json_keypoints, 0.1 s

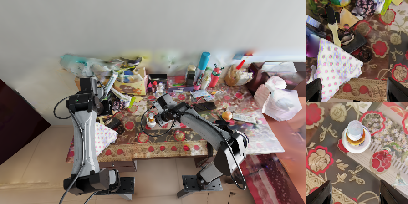R 312 -14 175, 38 28 -88, 59 -81 0, 52. L 281 282 312, 48 7 -87, 15 -99 0, 71. Camera -125 56 887, 62 -4 -78, -3 -100 2
{"right": {"points": [266.6, -47.8, 280.3, 291.3, 14.7, 174.6, 333.6, -43.4, 174.6]}, "left": {"points": [222.9, 273.2, 416.4, 287.6, 236.9, 311.6, 273.8, 327.1, 311.6]}}

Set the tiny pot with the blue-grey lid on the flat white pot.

{"right": {"points": [258.6, -52.6, 289.8, 284.6, 10.3, 184.6, 327.0, -48.1, 185.0]}, "left": {"points": [222.8, 273.1, 416.4, 287.7, 236.9, 311.8, 273.9, 327.0, 311.7]}}
